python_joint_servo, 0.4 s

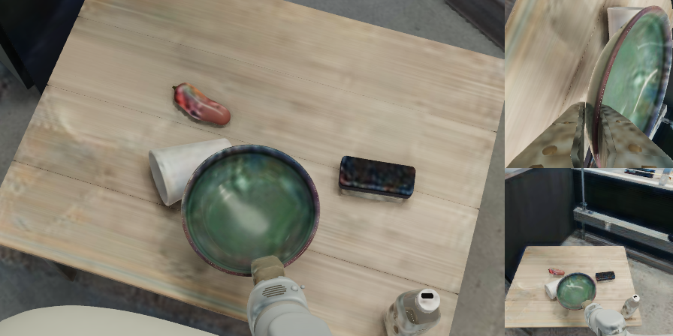R joints -50 42 93 131 -99 38 -10, 400 -1 136, 61 32 -72, 63 35 69, 7. Camera 128 -57 1289, 34 9 -94, 26 -96 0
arm.servo_j([-0.878, 0.728, 1.629, 2.293, -1.722, 0.656, -0.177])
arm.gripper.move(0.007)

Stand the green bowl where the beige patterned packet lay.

arm.servo_j([-0.892, 0.880, 1.580, 2.318, -1.872, 0.711, -0.173])
arm.gripper.move(0.000)
